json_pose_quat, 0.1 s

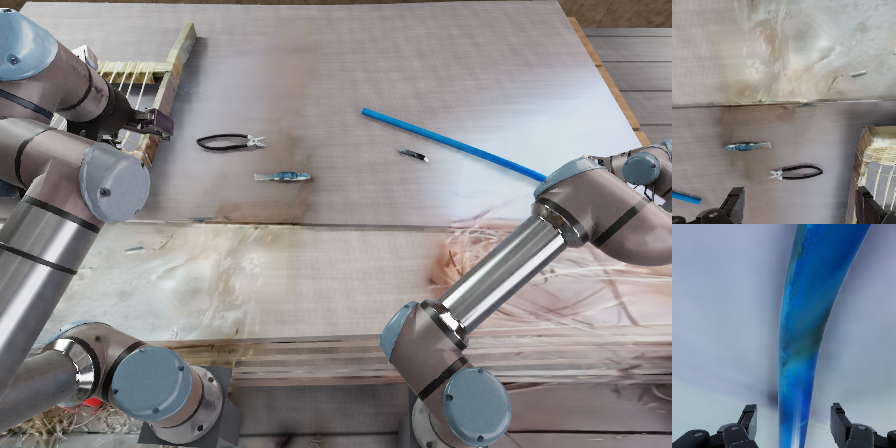R 715 -690 75, 28 55 -79, -89 45 0, 62. L 377 340 526, 47 0 -88, -1 100 0, 88. Camera -140 -29 1063, 55 2 -84, 6 -100 2
{"right": {"position": [0.715, -0.690, 0.075], "rotation": [0.278, -0.495, 0.805, 0.173], "gripper": 0.062}, "left": {"position": [0.377, 0.340, 0.526], "rotation": [0.243, -0.002, 0.970, 0.001], "gripper": 0.088}}

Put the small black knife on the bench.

{"right": {"position": [0.717, -0.681, 0.122], "rotation": [0.276, -0.497, 0.805, 0.170]}}
